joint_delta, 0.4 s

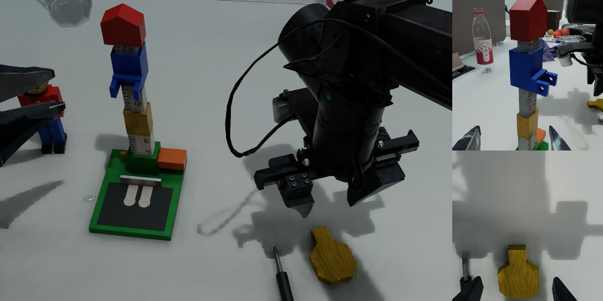R joints 29 119 96 -64 2 8, 360 -111 63, 2 1 -100, 35 -94 0, 52. L joints 7 106 42 60 70 5, 404 189 167, 46 -89 -3, -89 -46 1, 48. Camera -31 -29 623, 63 5 -77, 7 -100 0

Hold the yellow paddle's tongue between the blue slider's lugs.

R499507495495496492501 L500500500500500500501
